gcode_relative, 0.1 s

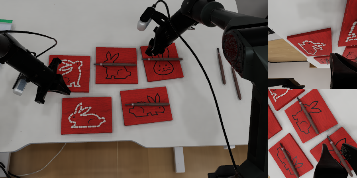R 442 -149 98, 0 36 -93, 85 -49 -19, 34. L 301 123 70, -21 -58 -79, 96 -28 -6, 0. Camera 0 -5 851, 37 -10 -92, -4 -100 9

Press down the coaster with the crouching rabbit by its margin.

T1 G91 G1 X1.8 Y-17.2 Z-1.2 A-2.4 B-0.3 C-3.1 S35.3
T2 G91 G1 X-2.8 Y1.1 Z-2.7 A0.2 B0.4 C0.2 S0.0
